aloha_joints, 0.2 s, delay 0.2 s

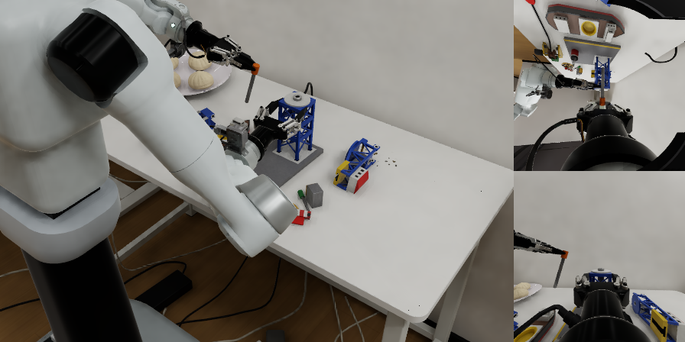R joints -39 60 -36 78 29 32 49, 602 -117 160, 99 6 13, 7 -100 -3, 68. L joints -20 -57 91 -61 92 24 -48, 597 3 228, 16 -95 -26, 99 17 0, 17. Camera -436 -816 919, 62 49 -61, 62 -79 0
[-0.350, -1.003, 1.586, -1.059, 1.613, 0.420, -0.841, 0.19, -0.689, 1.048, -0.635, 1.363, 0.504, 0.566, 0.850, 0.76]

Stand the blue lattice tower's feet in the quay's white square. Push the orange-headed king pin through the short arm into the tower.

[-0.350, -1.003, 1.585, -1.059, 1.614, 0.420, -0.841, 0.00, -0.691, 1.042, -0.633, 1.376, 0.509, 0.550, 0.850, 0.31]
